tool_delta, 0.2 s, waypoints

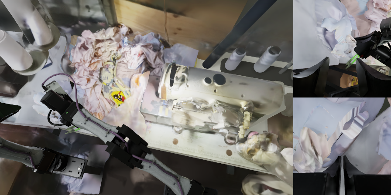R -369 843 324, -48 69 54, 76 1 65, 4. L -535 736 274, 52 43 74, 66 -75 -2, 50. Camera 867, 0 91 40, 100 0 0

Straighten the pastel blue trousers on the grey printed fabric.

R489500506498494498499 L500500500500500500501
